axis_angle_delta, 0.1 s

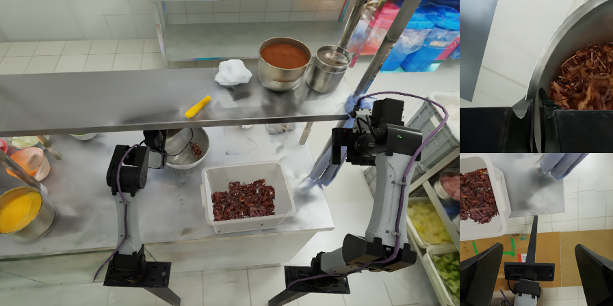R 277 -339 450, 51 1 -86, 0 -100 -2, 87. L 611 310 300, 97 -3 22, 19 -43 -88, 4. Camera -162 16 1117, 56 -1 -83, 2 -100 3

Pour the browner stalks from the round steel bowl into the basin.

right position: 0.0 0.0 0.0
left position: -1.7 -2.3 4.0; rotation: 0.91 -0.38 0.16 15.9; gripper: 0.0
